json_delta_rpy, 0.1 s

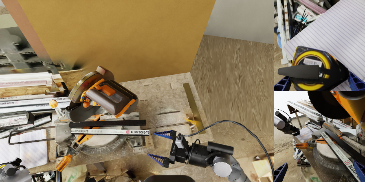R 323 -9 277, 30 95 -11, 93 -32 -20, 103. L 265 748 29, 33 63 -71, 88 -47 0, 83. Camera 67 56 1196, 50 0 -87, -1 -100 -1

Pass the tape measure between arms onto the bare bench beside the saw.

{"right": {"grip": 0.99}, "left": {"position": {"x": -1.0, "y": -2.5, "z": 5.1}, "grip": 0.66}}
